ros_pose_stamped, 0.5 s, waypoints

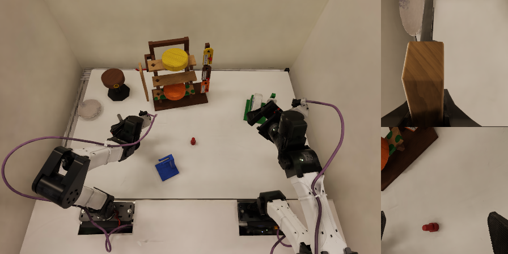R 266 -256 279, 90 6 -43, -23 -77 -59, 82. L 332 307 105, 78 43 -47, -25 -47 -85, 15. Camera -166 -8 964, 50 -1 -86, 0 -100 1
right_pose: {position: {x: 0.2658, y: -0.2564, z: 0.2792}, orientation: {x: -0.800, y: 0.270, z: -0.496, w: 0.203}}
right_gripper: {position: 0.0824}
left_pose: {position: {x: 0.3319, y: 0.3065, z: 0.1053}, orientation: {x: -0.793, y: 0.322, z: -0.327, w: 0.401}}
left_gripper: {position: 0.0146}

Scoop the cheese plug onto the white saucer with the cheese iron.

right_pose: {position: {x: 0.2658, y: -0.2564, z: 0.2794}, orientation: {x: -0.800, y: 0.270, z: -0.497, w: 0.203}}
left_pose: {position: {x: 0.3919, y: 0.3265, z: 0.1253}, orientation: {x: -0.648, y: 0.422, z: -0.407, w: 0.485}}
left_gripper: {position: 0.0000}
